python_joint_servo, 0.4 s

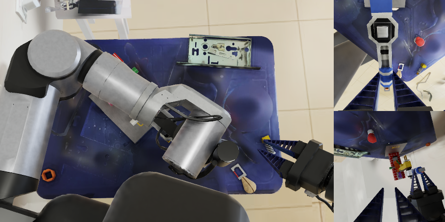R joints 7 -57 -2 -108 -116 64 21, 288 -188 229, 22 82 -53, -91 37 20, 24. L joints -90 29 -77 -113 81 84 -79, 229 -38 206, 1 0 -100, 89 -46 1, 24. Camera 138 -1 1166, 18 5 -98, 28 -96 0
right.servo_j([0.125, -0.992, -0.030, -1.889, -2.032, 1.120, 0.373])
right.gripper.move(0.024)
left.servo_j([-1.576, 0.501, -1.340, -1.972, 1.418, 1.459, -1.381])
left.gripper.move(0.024)

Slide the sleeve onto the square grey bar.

left.servo_j([-1.573, 0.515, -1.341, -1.978, 1.421, 1.457, -1.370])
left.gripper.move(0.000)
